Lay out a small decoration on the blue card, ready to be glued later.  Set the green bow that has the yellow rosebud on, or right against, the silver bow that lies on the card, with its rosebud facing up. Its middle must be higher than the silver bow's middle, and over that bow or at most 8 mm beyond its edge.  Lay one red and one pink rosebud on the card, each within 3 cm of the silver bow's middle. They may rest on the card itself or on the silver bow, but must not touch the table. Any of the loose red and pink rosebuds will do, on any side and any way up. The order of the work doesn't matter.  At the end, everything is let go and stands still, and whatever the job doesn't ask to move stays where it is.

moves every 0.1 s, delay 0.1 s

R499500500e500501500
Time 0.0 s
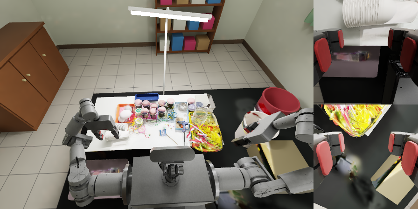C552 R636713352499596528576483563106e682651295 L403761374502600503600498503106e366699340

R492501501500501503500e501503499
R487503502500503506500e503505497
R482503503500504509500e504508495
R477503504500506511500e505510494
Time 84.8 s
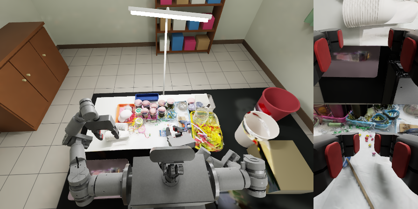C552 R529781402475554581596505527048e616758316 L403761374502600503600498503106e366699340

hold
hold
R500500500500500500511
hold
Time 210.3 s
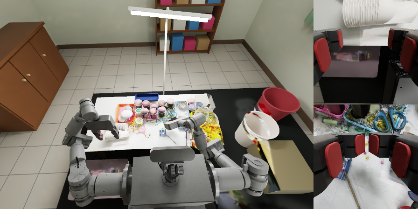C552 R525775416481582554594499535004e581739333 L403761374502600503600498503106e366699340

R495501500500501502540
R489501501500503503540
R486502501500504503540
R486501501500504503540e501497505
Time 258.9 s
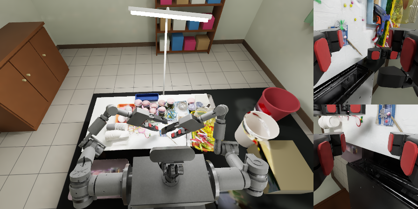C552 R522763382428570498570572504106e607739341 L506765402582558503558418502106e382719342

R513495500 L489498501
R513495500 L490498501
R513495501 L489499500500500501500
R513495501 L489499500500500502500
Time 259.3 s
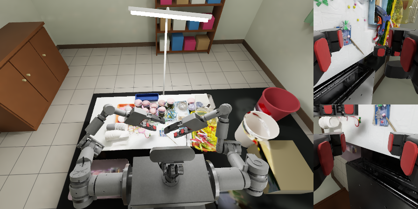C552 R527761382428570498570572503106e611738343 L501765402581558503558419502106e379718342

R512495501e516494505 L490498501500500503500
R510496501e517495504 L492498501
R511496502501499498500 L491499500500500503500
R512494503502500496500 L490500499500500505500
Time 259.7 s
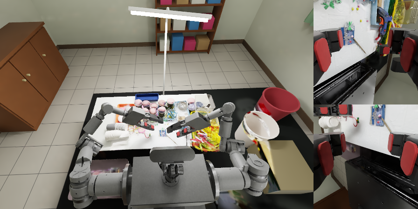C552 R532759383429570498570571504106e616736344 L497764402579561503561421502106e378715342

R512494504502500496500 L489499499500501506500
R509497502 L492499500500500504500
R509497504502500496500e511491507 L493500499500500504500
R511496507503500494500e512487509 L491501497500500506500
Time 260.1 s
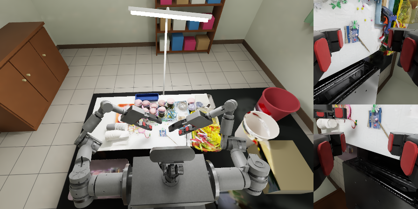C552 R537758384433575500575566506106e617732348 L494763401575566502566425503106e377711344

R510496506502500495500 L492501496501501506500
R507498508502501495500 L493501496501501507500
R506499511503501494500 L494503495500500508500
R505499510503500495500 L496502496500500506500
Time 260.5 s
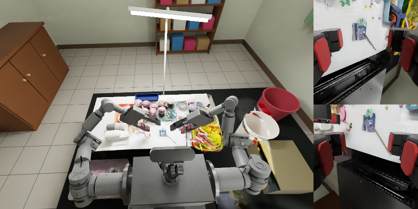C552 R540756388439579504579560509106e619727351 L490764399567574501574433503106e378707346

R504500511503500495500 L498502495500500505500
R502502512503500494500 L499504494500500506500e511498505
R501502512502500495500e501489507 L499504494500501506500e513499505
R500503512502500495500e500490506 L500505494500501506500
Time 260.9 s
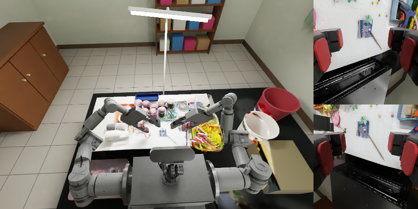C552 R541757393446584507584553512106e618723354 L489766396560580500580440502106e381704348

R499503513503500495500 L502505494500500506500
R499504513503500495500 L503505494501500506500
R499503509502500497500 L502503496501501504500
R498503508501500497500 L502504496500501504500e513503503
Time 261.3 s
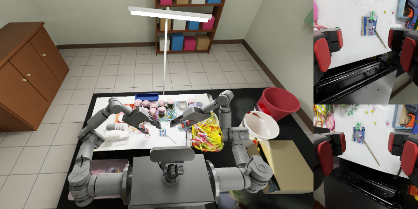C552 R541758398451587510587548514106e616720356 L491768393554584500584446502106e386703351

R498506511502501496500 L503506495500500505500e517505504
R497507512502501496500 L504506494500500505500
R498505509502500496500 L503505495500500504500
R498506508502500496500 L503506495500500504500
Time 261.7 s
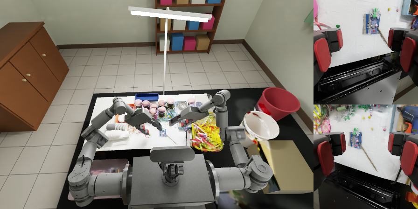C552 R539761403456589514590542514106e611719356 L492770391548588500588452502106e392703352

R497507510502500496500 L504507495500501505500e520505503
R497508510502500496500 L505507495500501505500e524506503
R497506508502500496500 L504506496500500504500
R498506507502500496500 L503505496500500504500
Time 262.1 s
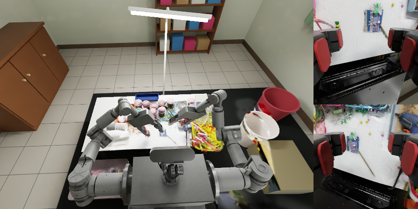C552 R538764406461591517592536516106e605719356 L494772389543590499590457501106e399703354

R497507507502500497500 L503506496500500505500
R497507507501500497500 L504506496500500505500e522506500
R498507506501501497500 L504505497500501504500e522509499
R499505504501501497500 L503504498
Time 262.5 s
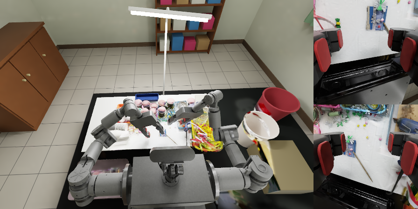C552 R537766409466592519593531517106e601719355 L495775388536593499593464501106e406703355

R498504504502500497500 L503504498500500503500
R498505504502500497500 L502505498500500504500
R499505503 L502504498e514504499
R499504503501500498500 L502504499501500502500e513506498
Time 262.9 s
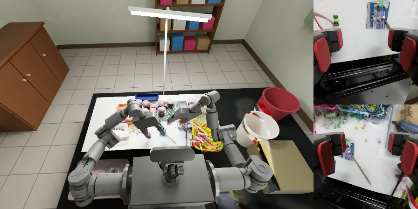C552 R536768411469593521595528517106e598719355 L496777387532595499595468501106e411704355

R499504502e488502496 L502504499501500503500
R499504502501500498500e487503496 L502503499
R499504502 L502502499500500502500
R499503501500500499500 L501502500
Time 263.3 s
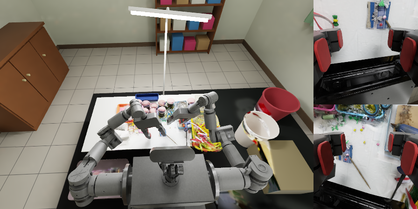C552 R536770412471593523595525518106e595720354 L497779386529596499596471501106e415705355

R499503501501500498500 L501502500500500502500
R499502501 L501502500
R500502501 L501502499500501502500
R500502501500501499500e491502496 L501502499e510502498
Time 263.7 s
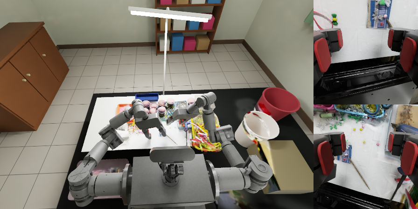C552 R536771412473593523596523519106e593720353 L498780386527596498596473501106e417704355

R499502501501501498500e489502496 L501501500e509503498
R499503500 L500502501500500502500
R500503500 L501502500
R500502501500500499500 L501501499
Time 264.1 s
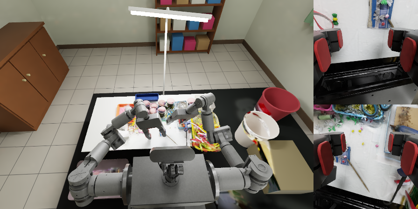C552 R536772413475594525596521518106e591721352 L498781385525597498597475501106e420704354

R500502501501500498500 L501501499500500501500
R499502501 L501502500500500502500
R499502501e492501497 L501502500
R500502501500500499500e491501496 L501502500500500502500
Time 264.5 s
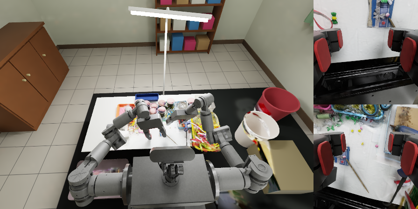C552 R535773413477594526596519518106e590721352 L498781385523597498597477501106e422703354

R500502500
hold
hold
hold
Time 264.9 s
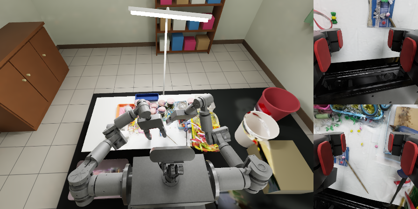C552 R535773413478594526597518518106e589721351 L499782385522598498598478501106e423703354

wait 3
R500501500501500499500
R500502500
R499503500
R499503500
R500502500
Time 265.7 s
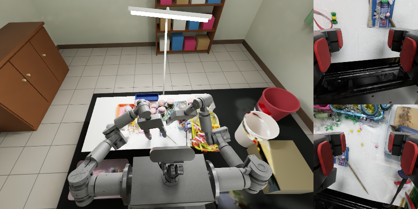C552 R535774413478594526597517519106e588722350 L499782385522598498598478501106e423703354

R500502500
R499502500
R499503500
R500502500501500500500e496505495
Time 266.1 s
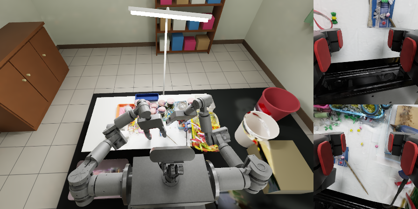C552 R535775413478594526597517519106e588723350 L499782385522598498598478501106e423703354

R500502500e496505495
R500503500
R500503500
R500502500
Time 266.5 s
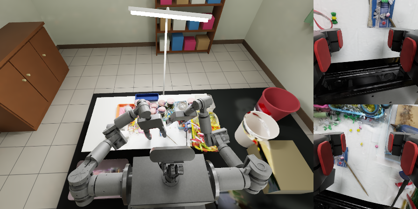C552 R535776413478594527597517519106e587724349 L499782385522598498598478501106e423703354

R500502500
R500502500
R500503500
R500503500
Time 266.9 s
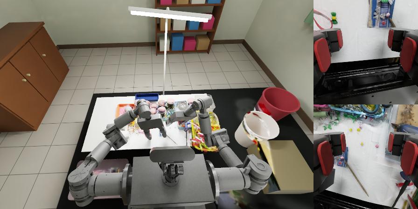C552 R535777413478594527597518519106e587725348 L499782385522598498598478501106e423703354

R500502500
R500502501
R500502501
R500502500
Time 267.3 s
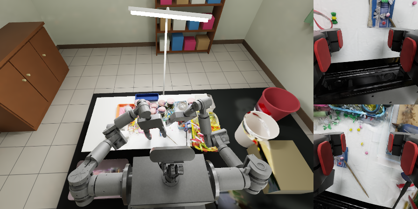C552 R534778413478594527597518519106e587725348 L499782385522598498598478501106e423703354

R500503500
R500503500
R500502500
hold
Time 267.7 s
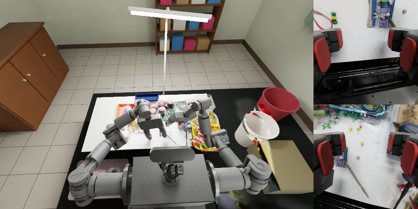C552 R534779413478594526597518519106e587726347 L499782385522598498598478501106e423703354

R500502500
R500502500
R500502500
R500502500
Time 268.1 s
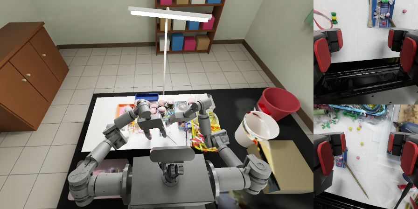C552 R534780413478594526597518519106e588726347 L499782385522598498598478501106e423703354

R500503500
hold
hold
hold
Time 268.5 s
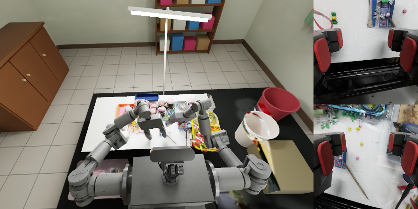C552 R534780413478594527597518519106e588727347 L499782385522598498598478501106e423703354

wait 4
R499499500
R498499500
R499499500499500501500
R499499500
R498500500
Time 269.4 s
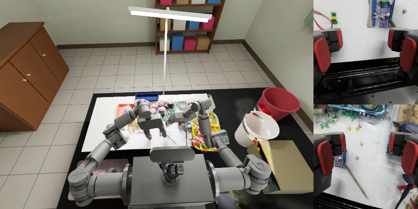C552 R534780413478594526597518519106e588727347 L499782385522598498598478501106e423703354

R497500500
R497500500
R498499500
R498499500
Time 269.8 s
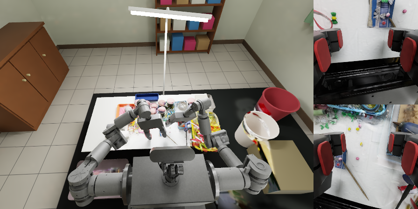C552 R534780413478594526597518518106e587726347 L499782385522598498598478501106e423703354

R497500500
R497500500
R497500500
R498500500
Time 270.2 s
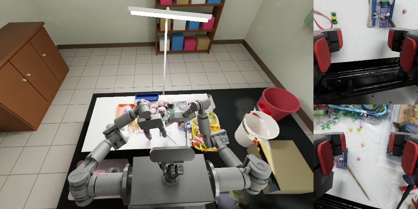C552 R533780413478594526597518518106e587726347 L499782385522598498598478501106e423703354

R498500500
R497499499
R497499499
R498500500
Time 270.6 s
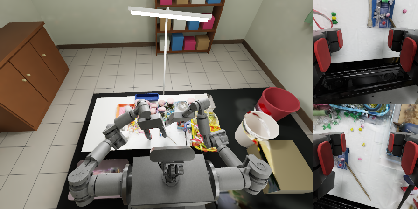C552 R532780413478594526597518518106e586726347 L499782385522598498598478501106e423703354

R498500500
R497500500
R497500500
R498500500
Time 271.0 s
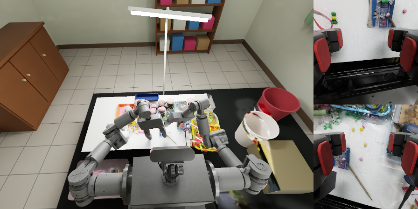C552 R531780413478594526597518518106e585726347 L499782385522598498598478501106e423703354

R497499500
R497499500
R498500499
R498500499
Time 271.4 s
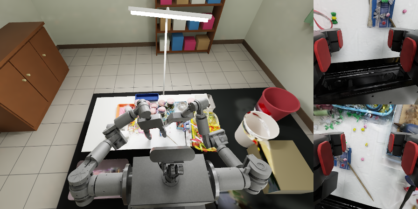C552 R530780413478594526597518518106e585725347 L499782385522598498598478501106e423703354

R498500500
R498500500
R497499500
R498499500
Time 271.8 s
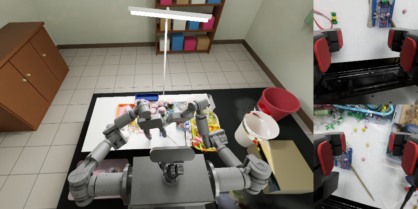C552 R529780413478594526597518518106e585725347 L499782385522598498598478501106e423703354

hold
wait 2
R501498500501501500500
R502495500
R502488499
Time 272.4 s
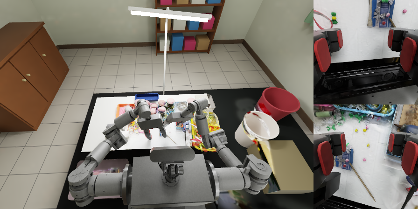C552 R529779413478593528597518518106e584724347 L499782385522598498598478501106e423703354

R502482499
R503477499
R504474498
R510471492502499502500
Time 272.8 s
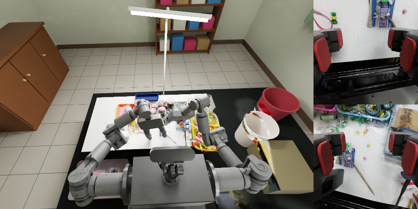C552 R531770413478593528597518518106e585721349 L499782385522598498598478501106e423703354

R516469487503498505500
R515481488502499504500
R511491491502499502500
R509494491501499502500
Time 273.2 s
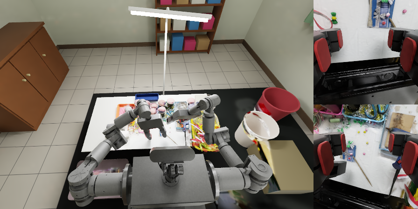C552 R536761408472591531595522520106e588720351 L499782385522598498598478501106e423703354

R509494491501499502500
R509494492502499502500
R508495493
R508496492501500502500
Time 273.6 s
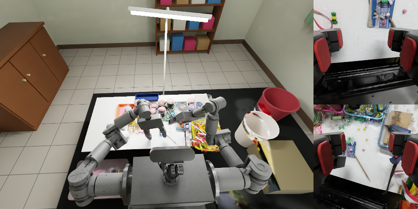C552 R539758404469590532594525522106e590723350 L499782385522598498598478501106e423703354

R509496491501499503500
R509497490
R509496490501499502500
R510496491e514505500
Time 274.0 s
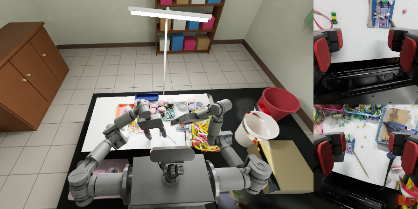C552 R543756400465588533593528523106e594724350 L499782385522598498598478501106e423703354

R508497492501500502500e517503502
R508498492502499502500
R509498491
R509498490501499502500
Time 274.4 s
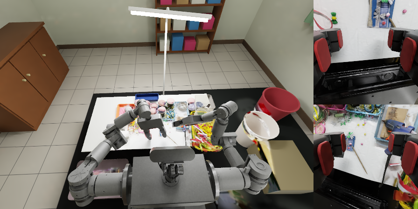C552 R547756397463587534592530524106e601726351 L499782385522598498598478501106e423703354

R509497491
R508498492501499502500
R507498493
R506499494501500501500
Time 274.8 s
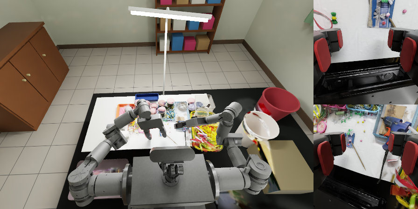C552 R550754393460585534591533526106e609727352 L499782385522598498598478501106e423703354

R505499495
R505499495501499501500
R505499495
R504500495500500501500e518500499
